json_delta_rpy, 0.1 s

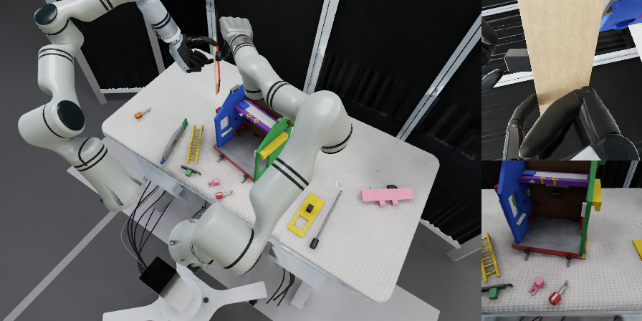R 462 144 400, -20 59 -78, 71 64 30, 30, tips -17 96 111, -33 122 134, -29 87 77, -41 86 60, -60 81 54. L 502 203 342, 87 -50 -7, 4 21 -98, 61, tips 21 85 123, 43 134 141, 36 84 80, 48 85 63, 64 81 53. Camera -136 -338 976, 46 31 -83, 57 -82 0

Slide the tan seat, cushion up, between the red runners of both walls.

{"right": {"position": {"x": 1.0, "y": 1.1, "z": -2.5}, "rotation": {"roll": 0.0, "pitch": -0.1, "yaw": -0.2}, "grip": 0.36}, "left": {"grip": 0.15}}
